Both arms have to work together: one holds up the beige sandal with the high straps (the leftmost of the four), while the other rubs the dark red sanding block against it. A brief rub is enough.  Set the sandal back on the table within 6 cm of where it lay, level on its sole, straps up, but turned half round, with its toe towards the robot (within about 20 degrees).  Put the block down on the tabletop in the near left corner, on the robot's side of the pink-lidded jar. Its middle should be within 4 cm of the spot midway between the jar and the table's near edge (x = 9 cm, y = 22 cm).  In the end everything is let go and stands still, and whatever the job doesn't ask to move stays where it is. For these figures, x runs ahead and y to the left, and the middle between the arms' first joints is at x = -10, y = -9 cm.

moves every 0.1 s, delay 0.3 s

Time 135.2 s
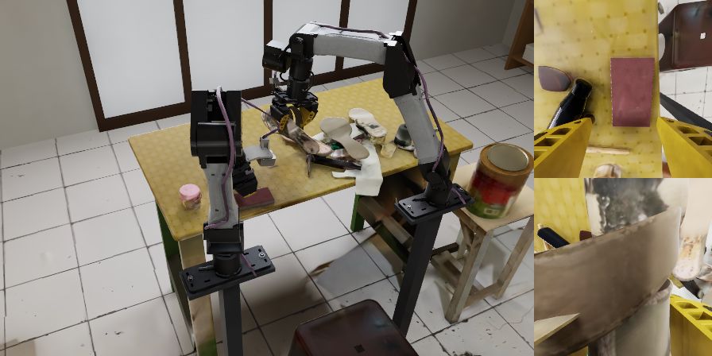C538 R515682539488599490588516545063 L484706501523597509533501406071

R503494500 L502500497
R503495500 L502500497
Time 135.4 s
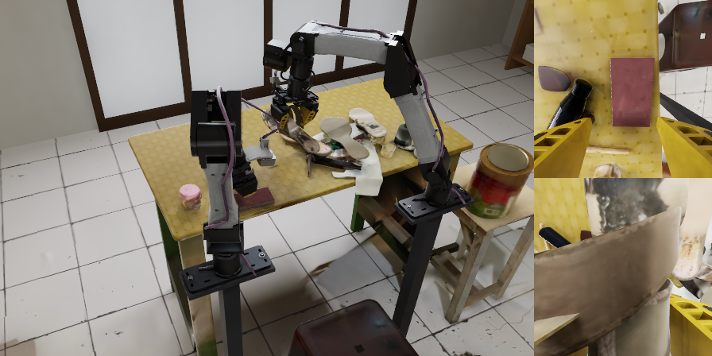C538 R516681539487599490587516546063 L485706501523597509533501406071

R503495500 L501500498
R503495500
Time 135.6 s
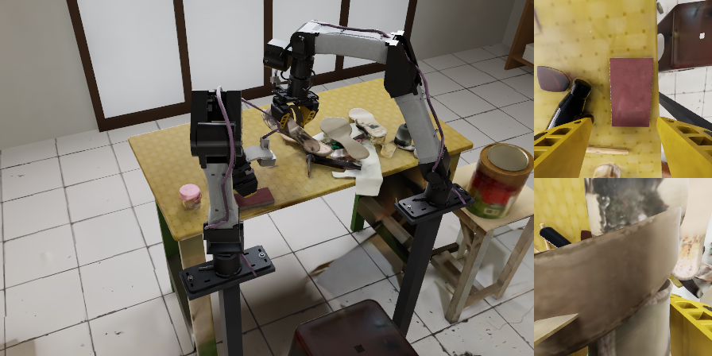C538 R516681539487599490587516546063 L485706501523597508533500406071

R503495500
R503495500
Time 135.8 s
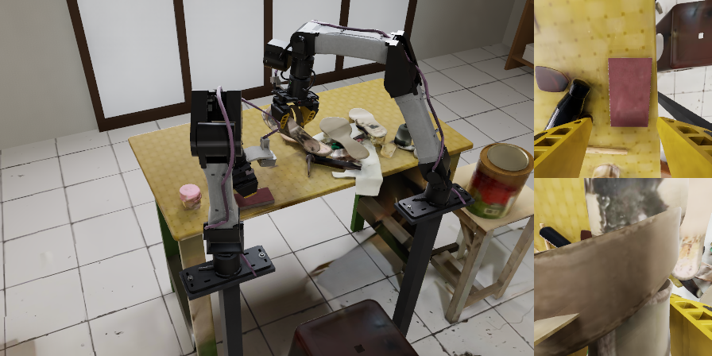C538 R516681538487599490587516546063 L485706500523597508533500405071

R502495500 L503503498501501499512
R502494500 L506505496502502499512
R502495500 L507509499503502499507
R502496500 L507508506505502499500
